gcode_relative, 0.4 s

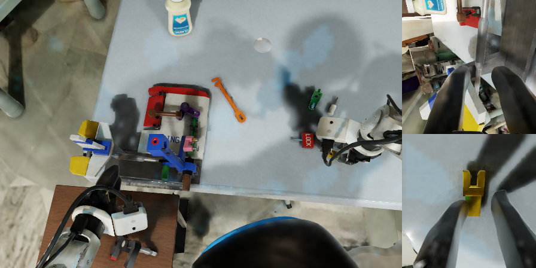R 194 -323 16, 0 1 -100, 77 -64 -1, 30. L 289 142 94, 76 -43 -48, -43 22 -88, 19. Camera 111 33 661, 33 -11 -94, -32 -95 0

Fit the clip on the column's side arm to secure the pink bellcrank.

T1 G91 G1 X-0.4 Y0.1 Z0.1 A0.0 B0.0 C0.0 S30.3
T2 G91 G1 X0.0 Y0.0 Z0.0 A0.0 B0.0 C0.0 S19.7
